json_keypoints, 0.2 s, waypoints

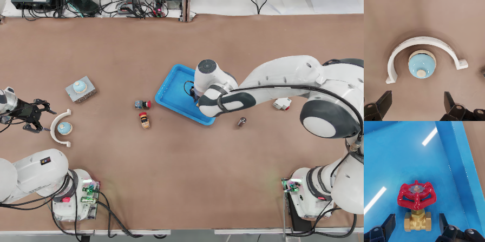R 392 -60 21, -1 0 -100, -70 -71 1, 67. L 276 638 109, -5 -42 -91, 99 -12 0, 76. Camera -70 35 1045, 35 0 -94, 0 -100 0
{"right": {"points": [393.3, -59.9, 140.7, 422.2, -29.0, 20.3, 361.4, -90.9, 21.1]}, "left": {"points": [282.0, 688.4, 217.9, 323.2, 632.4, 109.0, 228.1, 643.8, 109.3]}}

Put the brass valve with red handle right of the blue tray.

{"right": {"points": [392.3, -60.0, 139.6, 422.2, -29.2, 19.5, 361.5, -91.3, 19.8]}, "left": {"points": [280.8, 689.0, 217.9, 322.1, 632.8, 109.2, 227.3, 644.0, 109.2]}}
